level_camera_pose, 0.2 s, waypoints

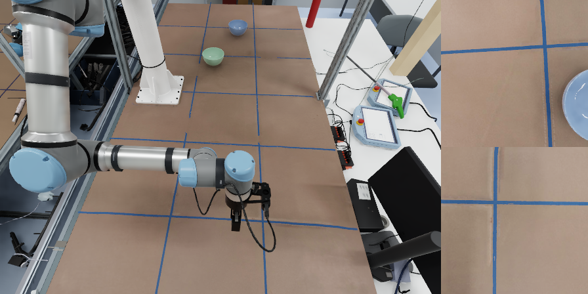R 47 810 273, -1 99 -10, -6 -10 -99, 88. L 125 775 1967, 1 100 5, -10 5 -99, 88. Camera 990, 0 82 58, 100 1 0
R512702318499599490494490401088 L531694742501600505490505401088

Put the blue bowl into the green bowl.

L532698737502600501491501400088
